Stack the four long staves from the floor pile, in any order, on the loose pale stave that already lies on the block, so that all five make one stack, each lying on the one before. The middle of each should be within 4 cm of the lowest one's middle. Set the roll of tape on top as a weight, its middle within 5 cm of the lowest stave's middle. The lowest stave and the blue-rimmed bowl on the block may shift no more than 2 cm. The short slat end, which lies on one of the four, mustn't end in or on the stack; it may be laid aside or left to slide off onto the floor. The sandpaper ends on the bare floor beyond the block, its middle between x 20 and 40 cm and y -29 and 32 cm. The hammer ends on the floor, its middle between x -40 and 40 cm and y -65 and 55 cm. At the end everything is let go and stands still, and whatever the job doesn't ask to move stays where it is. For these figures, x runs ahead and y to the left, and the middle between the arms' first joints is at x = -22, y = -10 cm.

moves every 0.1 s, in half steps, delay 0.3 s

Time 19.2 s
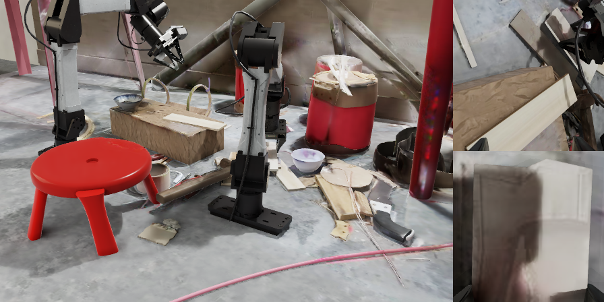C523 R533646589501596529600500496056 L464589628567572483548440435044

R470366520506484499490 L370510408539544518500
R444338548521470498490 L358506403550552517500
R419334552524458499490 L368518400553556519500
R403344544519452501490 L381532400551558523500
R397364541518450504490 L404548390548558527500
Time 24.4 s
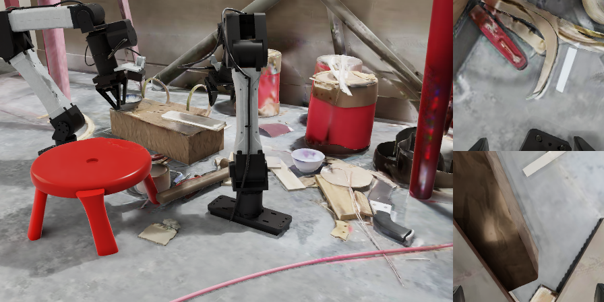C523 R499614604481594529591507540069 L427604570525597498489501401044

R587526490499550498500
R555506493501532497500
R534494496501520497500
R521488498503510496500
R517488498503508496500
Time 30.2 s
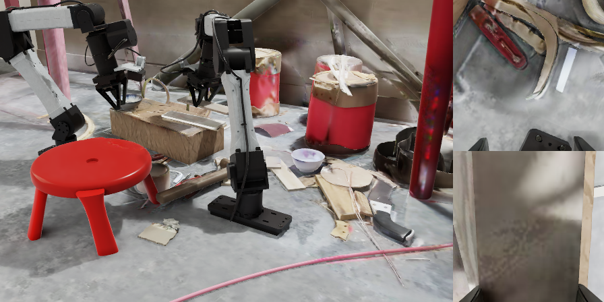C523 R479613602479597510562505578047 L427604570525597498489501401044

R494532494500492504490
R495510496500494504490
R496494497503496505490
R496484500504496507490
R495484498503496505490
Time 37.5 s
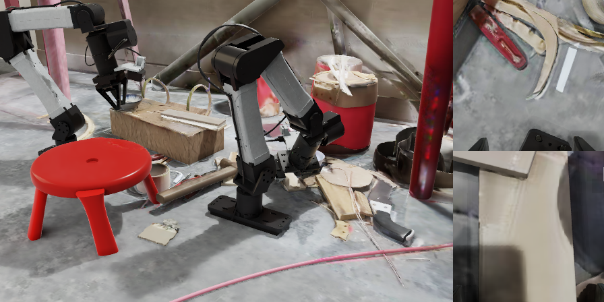C523 R544647545486582555597500525069 L427604570525597498489501401044

R497500504
R497500504
hold
hold
hold
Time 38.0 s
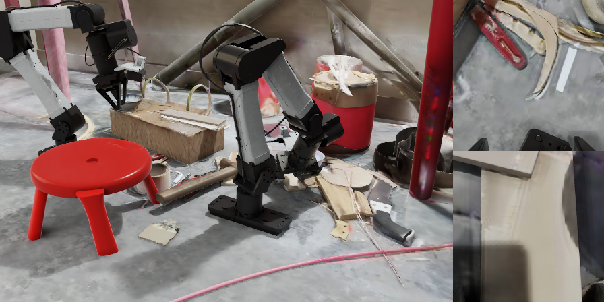C523 R544648546485582555597501525069 L427604570525597498489501401044

hold
hold
R502500499500498500460
R502500499502498499460
R500500500502498499460
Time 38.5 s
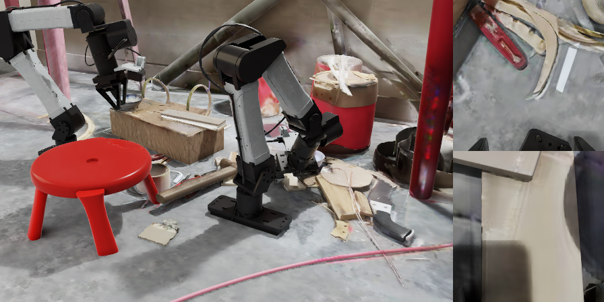C523 R543649546485583554597501525069 L427604570525597498489501401044

R500500500500500500460
R500500500500500500460
R495452498
R489406497
R487398552494496489490
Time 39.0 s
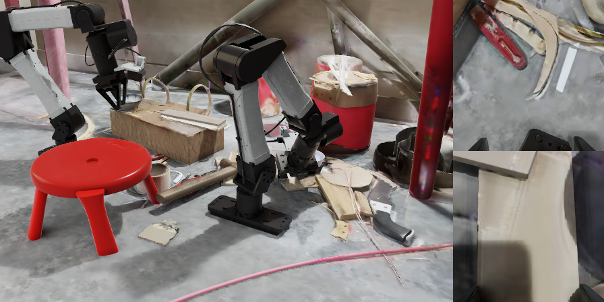C523 R544649546485583554597501525050 L427604570525597498489501401044

R495414616489492479490
R481442635474498484490
R482458632464510487490
R484460628462514484490
R485458630464514483490
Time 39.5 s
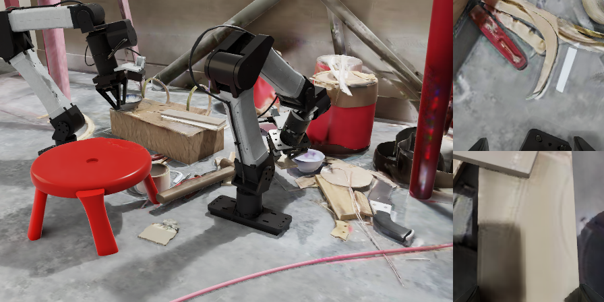C523 R537636555481586547593501536050 L427604570525597498489501401044

R485456617465510478490
R485456605466506475490
R483452588465500473490
R483454579467496472490
R482454573466494470490
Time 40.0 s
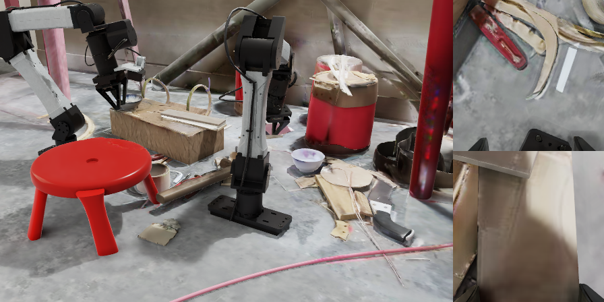C523 R529629580486597518592505539050 L427604570525597498489501401044

R480456569466492470490
R492470554483496477490
R505488536499500485490
R530466493513494495490
R548442468525486505490
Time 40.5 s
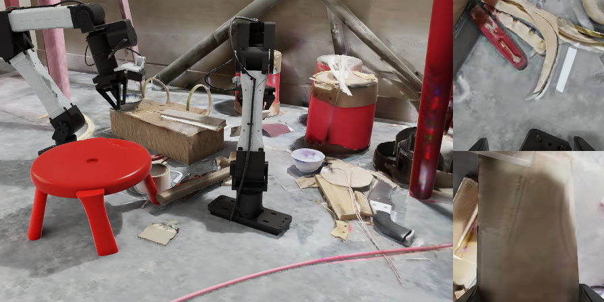C523 R522621592498599488589507545050 L427604570525597498489501401044

R539422463537478514490
R523400474545472521490
R484404495549466528490
R456422507547462534490
R431442511545460537490
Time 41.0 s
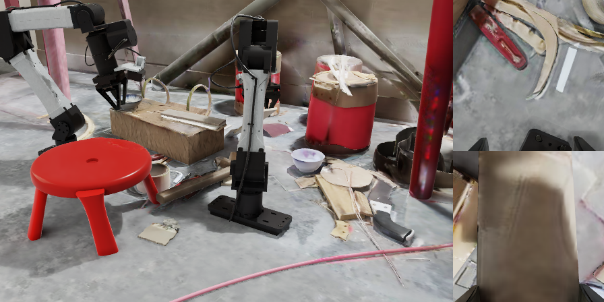C523 R527617592499600497586503550050 L427604570525597498489501401044

R417450510543462538490
R392464505535462536490
R369476501528462532490
R344492496522460529490
R336502494519460528490
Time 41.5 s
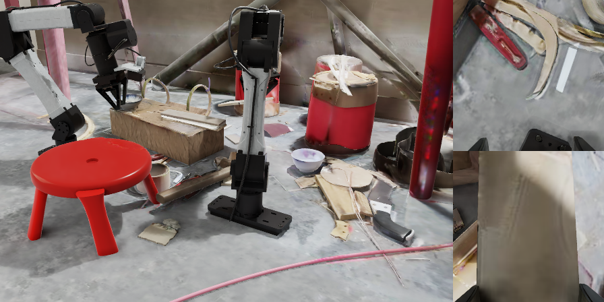C523 R521607595479595522575501566050 L427604570525597498489501401044

R355506491516466526490
R374508488515472524490
R421516487509486518490
R457522487505494513490
R483516489502500508490
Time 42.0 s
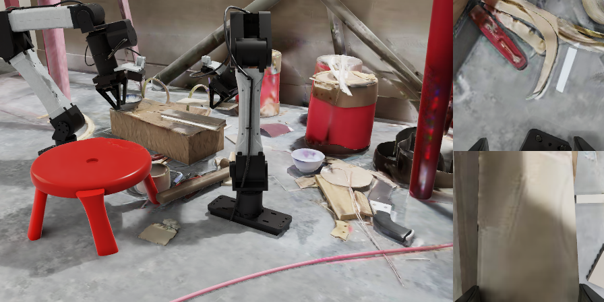C523 R491612597456586527552500585050 L427604570525597498489501401044

R489508492503502505490
R491496496503500505490
R491486496
R493484495
R493484495
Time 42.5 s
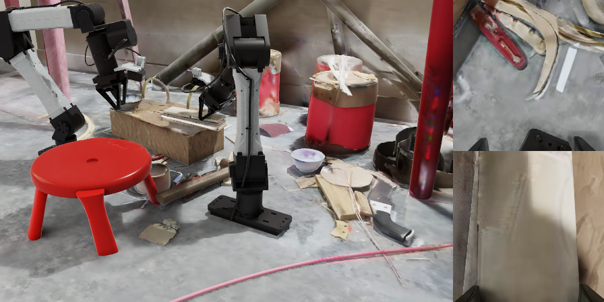C523 R484620596451583526548501588050 L427604570525597498489501401044

R493484495
R493484495
R493484495
R494484497
R495486498
R497492499
hold
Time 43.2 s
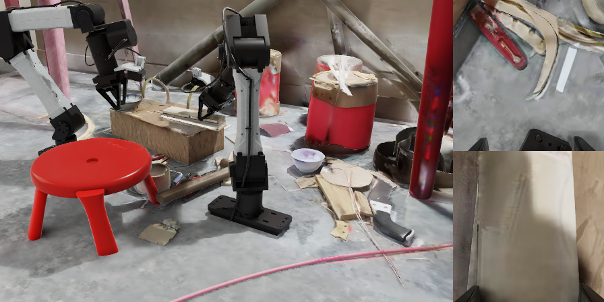C523 R483620596450582526548501588050 L427604570525597498489501401044

hold
hold
R500500500500502500525
R500500500500500500525
R500500500500500500520
hold
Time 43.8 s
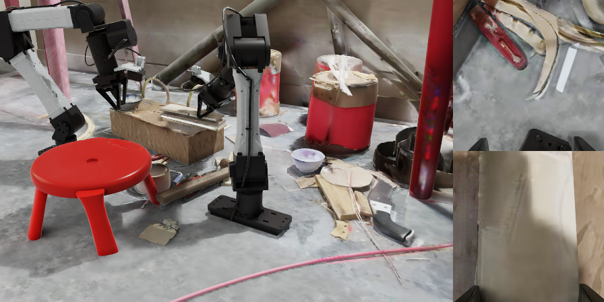C523 R483618596449582527548501588052 L427604570525597498489501401044

hold
hold
R502454499
R502406499
R505394497504516498500
R510410493508532498500
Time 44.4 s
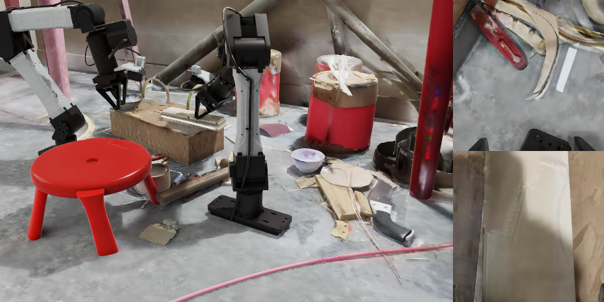C523 R483618595449582526548503587074 L427604570525597498489501401044

R518450466497548495496
R526480450487560493500
R533504442480568492491
R539512441480574492493
R541516440482578491489
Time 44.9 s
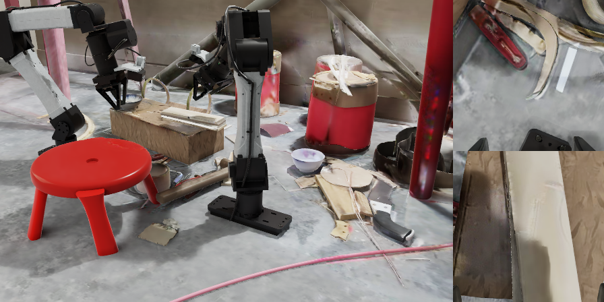C523 R483602589453582533559502580071 L427604570525597498489501401044

R542516439481580490492
R545524440481580490493
R549534438481582490500
R550548435483582489500
R550556435483582489500
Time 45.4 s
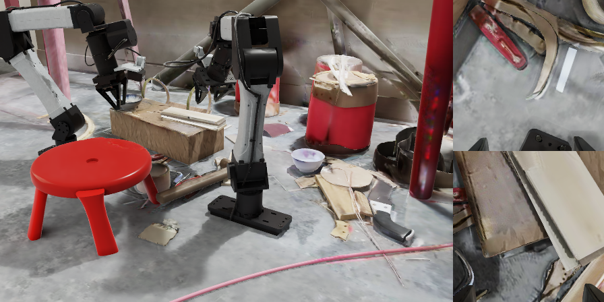C523 R487602574470587539586508550056 L427604570525597498489501401044

R550562435485584488500
R550566435485584488500
R550564435486584487500
R550562435488584486500
R545550449493574488500
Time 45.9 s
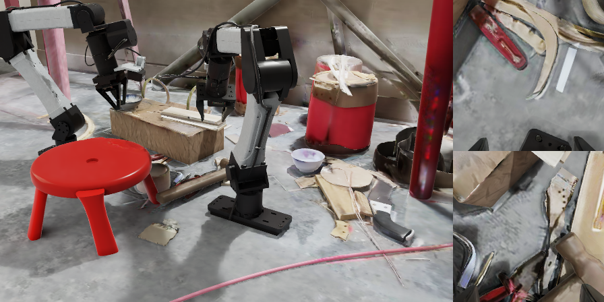C523 R491609559488592537599508512053 L427604570525597498489501401044

R538540462496564488500
R530522484502544490500
R523512497502528490500
R520504503503516489500
R518504504502508490500
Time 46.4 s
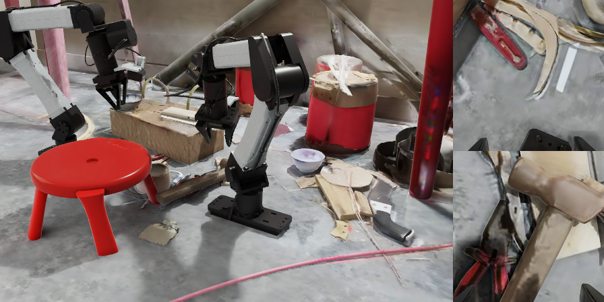C523 R496622544507596527594503467053 L427604570525597498489501401044

R518504504501506488500
R518504504501504488500
R517504502500504491500
R512504501499502494500
R507504501
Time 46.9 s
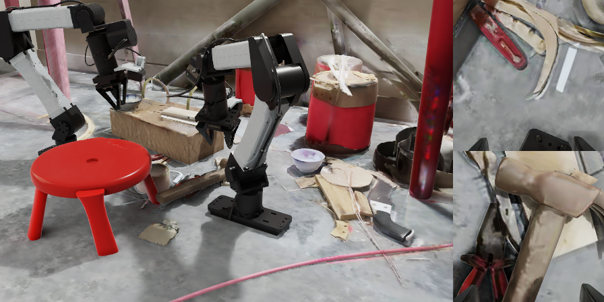C523 R497622544509596527591502459053 L427604570525597498489501401044

R503504501
hold
hold
hold
hold
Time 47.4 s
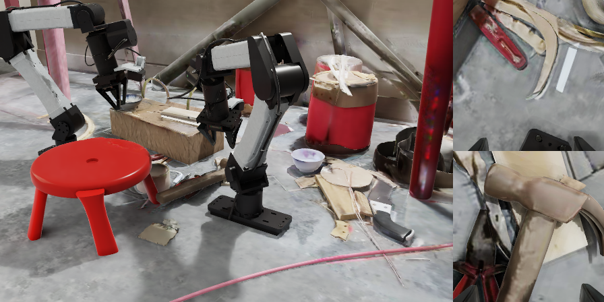C523 R499622544513595527591499459053 L427604570525597498489501401044

R500522500496516502500
R501546502491532505500
R502562504489548508500
R500564504490554512500
R496566502493548513500
R494570501495538512500
R493560499497526511500
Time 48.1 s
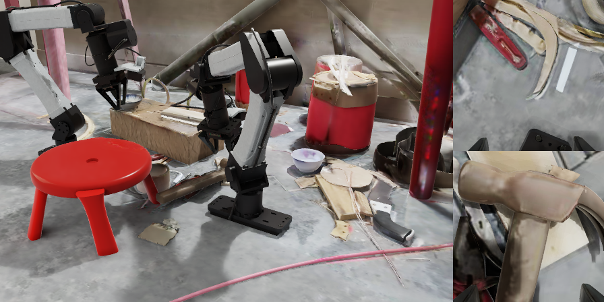C523 R500630544517597519584496446053 L427604570525597498489501401044

R494548497498514508500
R493526499499508507500
R493510499500504504500
R493502504501504506500
R491500505503504505500
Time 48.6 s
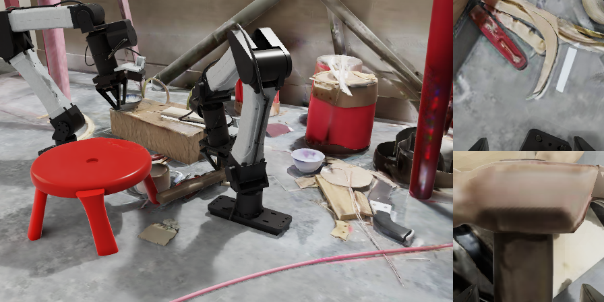C523 R500643544517598513573497431053 L427604570525597498489501401044

R491500505503502505500
R491500505
R495500503
R496500500
hold
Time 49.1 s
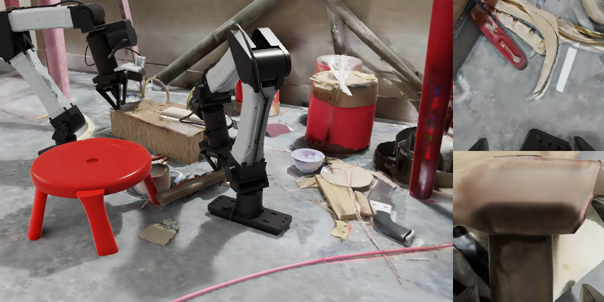C523 R500644544516598513572497430053 L427604570525597498489501401044

hold
hold
hold
R499498503500500500460
R499498503500500500460
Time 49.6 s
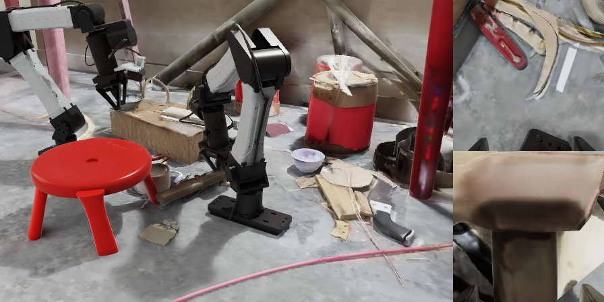C523 R500644544515598513571498430053 L427604570525597498489501401044

R499498503500500500468
R501498502500500500470
R501498502500500500470
R501498502500500500470
R501450502
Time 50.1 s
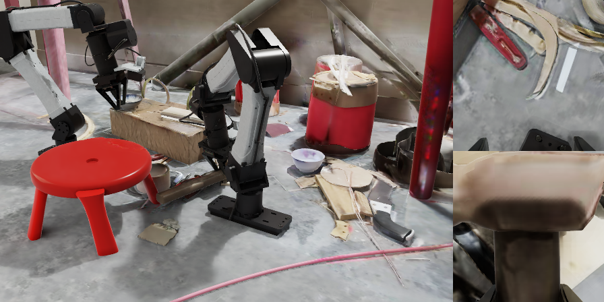C523 R499644544515598513571499430031 L427604570525597498489501401044

R501402502
R518376543505498502490
R532368603523496506490
R558394639527480504490
R581424636516464496490
R588456623505452493490
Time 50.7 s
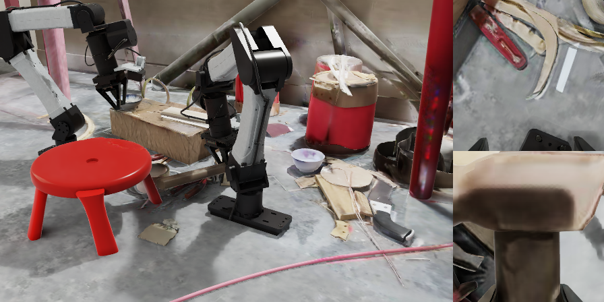C523 R502634542514599504569493428031 L427604570525597498489501401044

R583464623506444494490
R573466624512434496490
R567466623514428497490
R563470614514424497490
R561474610514422497490
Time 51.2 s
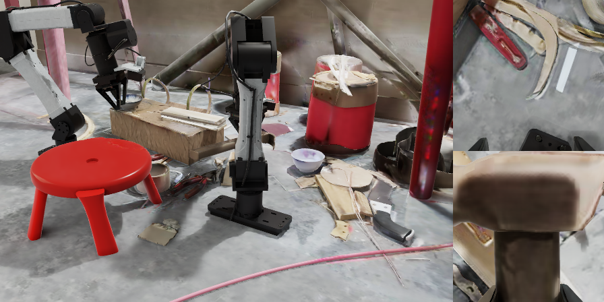C523 R518626565510599508578497437031 L427604570525597498489501401044

R559474611515422499490
R558474614517424498490
R547484602518432500490
R536496585518442500490
R519516562516458501490
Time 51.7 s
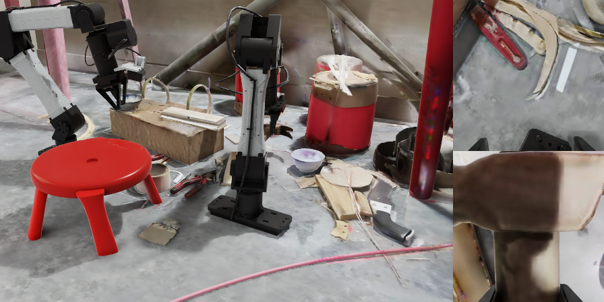C523 R532628582504599510596499472031 L427604570525597498489501401044

R507530548516472501490
R501540536516484501490
R495556521510490502490
R493554508505494504490
R493542508505494504490
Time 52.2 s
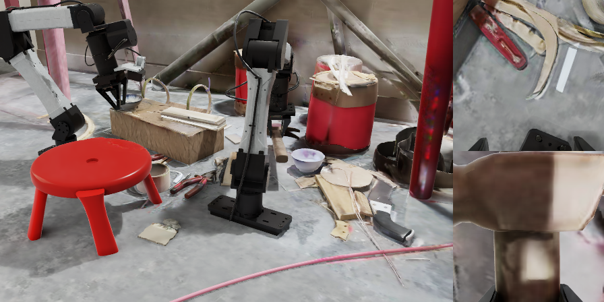C523 R539636593501599515600499498031 L427604570525597498489501401044

R494512514508496502490
R497502515508496502490
R495500512505496502490
R495500512505496502490
R495500512505496502490
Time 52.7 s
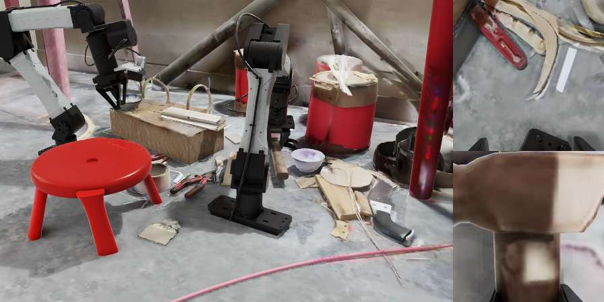C523 R539645593501599516600499500031 L427604570525597498489501401044

R495500512505496502490
R496500509505496502490
R497500506
R496498505
R496498502
R496498502
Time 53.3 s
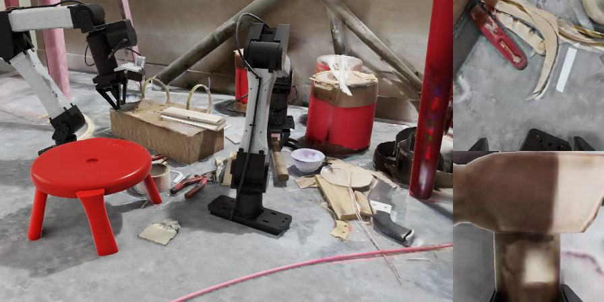C523 R539646594501598518600499501031 L427604570525597498489501401044

R496498502
R496498502
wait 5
R498498501501500502530
R498498501501500502530
R499498498498500501523
R504500491
R507500492495502496500
R508500494495504496500
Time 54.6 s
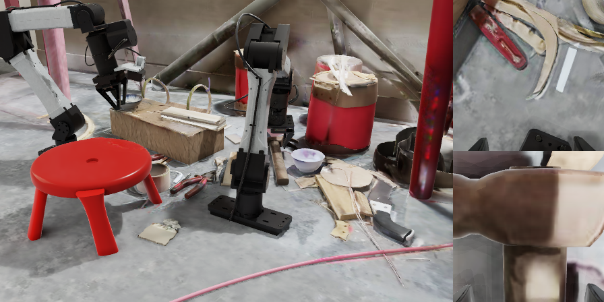C523 R538645596498598521600502502059 L427604570525597498489501401044

R509452495
R508402498
R486378491506502494536
R466372482515502494536
R436424452528510494517
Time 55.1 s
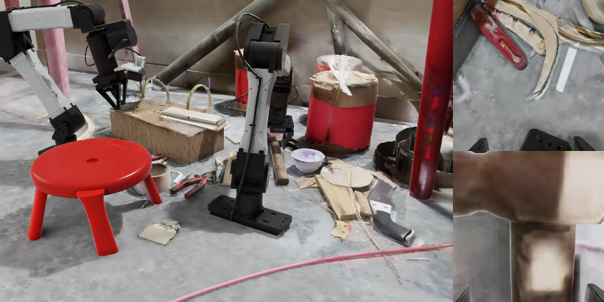C523 R538644592497599514600503502059 L427604570525597498489501401044

R416482436538516496500
R406536407538524498500
R406560398534528500500
R426556412528530501500
R449546430523530501500
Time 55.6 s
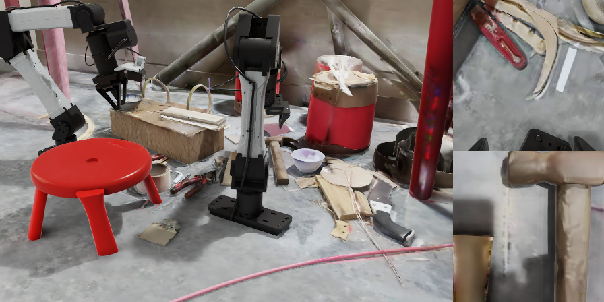C523 R527627586500594534600499501094 L427604570525597498489501401044

R482528462513526500500
R500518479504520498500
R511508494502514499500
R507508496502510499500
R505508497499506498500
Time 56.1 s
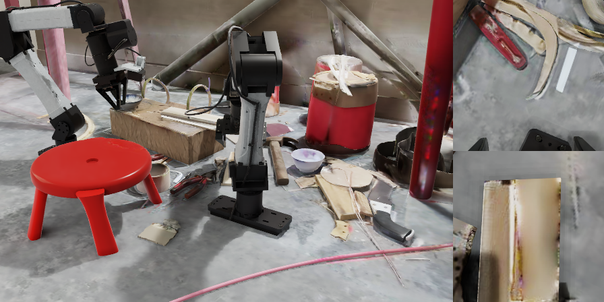C523 R512634572504586551600500493094 L427604570525597498489501401044

R504508495
R503508496
R501508497
R499506498
hold
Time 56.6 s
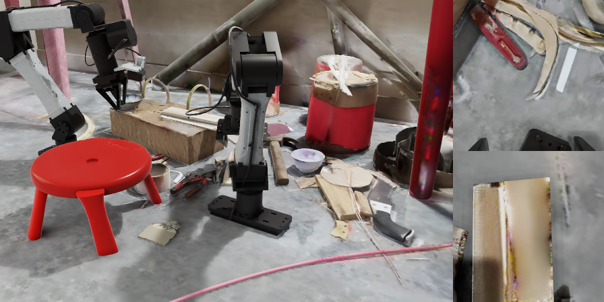C523 R513635571507586551599500487094 L427604570525597498489501401044

hold
hold
hold
hold
hold
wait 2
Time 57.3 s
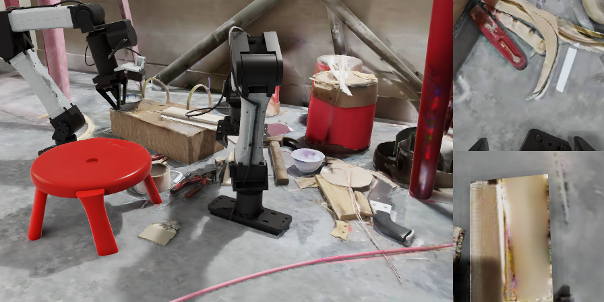C523 R513635571508586551599499486095 L427604570525597498489501401044

hold
R494526489 L529516469500508500500
R487552480500496500500 L560534439500516500500
R491566475 L577548419502520504500
R497564481 L574560418504520507500
R501546493 L573556420503520505500
R502534495 L576550421504520503500
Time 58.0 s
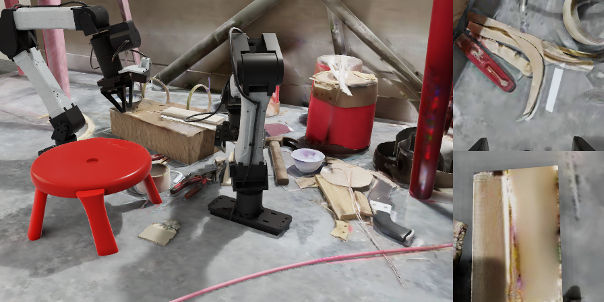C523 R511640570507585552599500488095 L434606564528596495482500402044

R503518496 L566538433504518503500
R501514493 L558524442502516499500
R499514489 L536506465500510496500
R499512489 L521496480500506496500
R499506494 L511492490
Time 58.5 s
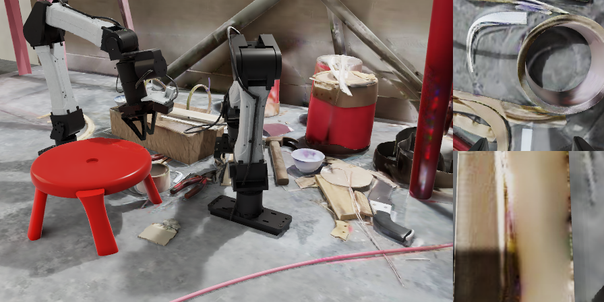C523 R511647570507585553599499488095 L449618548522597493468500405044

L511492492
L511494492
L510494493
L509496495
L505498497
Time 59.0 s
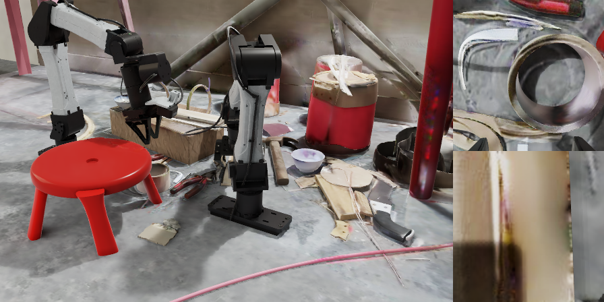C523 R512649568508586551599499488095 L451619545522597492466500406044

L504498498
hold
hold
hold
hold
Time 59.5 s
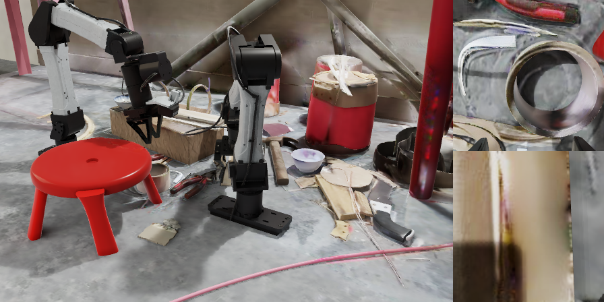C523 R512649568508586551599499488095 L452618544523597492465501406044

R499500498500500500460
R499500498500500500460
R503500501500502500460
R503500501500502500460
R502500499502500499460
R502500499500500500460
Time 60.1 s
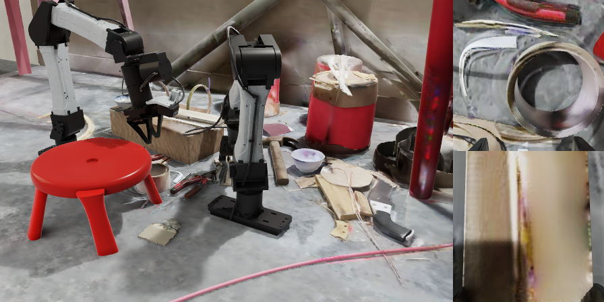C523 R511649568506586551599500488064 L452618544524597492465501406044

R512452498
R525406496
R527354513507494501490
R522318541521486500490
R516306548523480501490
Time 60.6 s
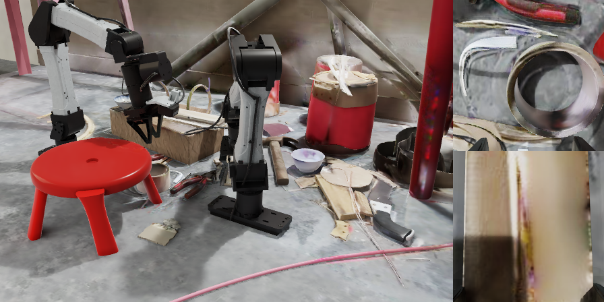C523 R511648567507587549599499488064 L452618544524597492465501406044

R517310536519476501490
R503334539517470502490
R486350546519466501490
R449400561514448501490
R421444573512434501490
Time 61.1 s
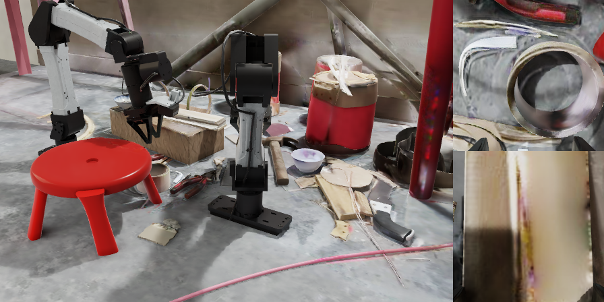C523 R519618565505589545600499492064 L452618544524597492465501406044

R395480580507424501490
R380488586508418502490
R376484591512418505490
R374482591514416504490
R371482591514416506490 L509534509
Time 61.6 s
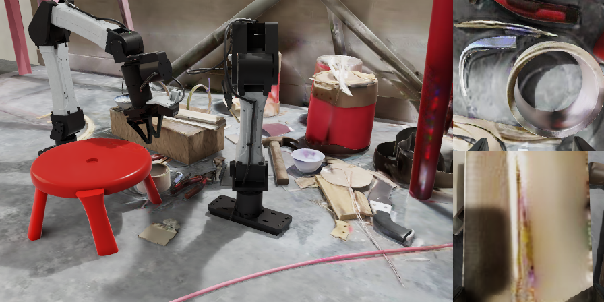C523 R508607576488588546597501525064 L452618544524597492465501406044

R371484591514416506490 L520568517
R377488583513418507490 L510598524501502506500
R384494575511418508490 L495612534505500513500
R414510552511442508490 L487602527504500512500
R444524532514464509490 L483592520503500510500
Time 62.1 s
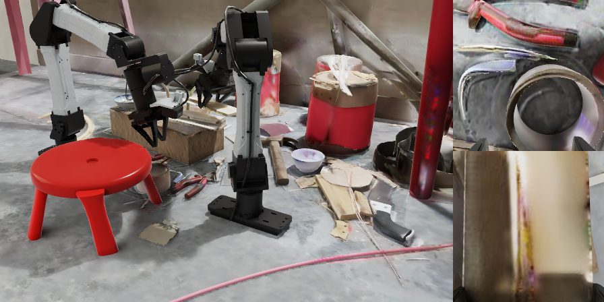C523 R487609592467588535576502565064 L457620542529595490464501407044

R467522515513480507490 L478576518501500511500
R480528504506488506490 L478564518501500511500
R484520499502490504490 L480544517500500509500
R485508501502492504490 L479530516500500509500
R484500504502492504490 L481522515500498509500
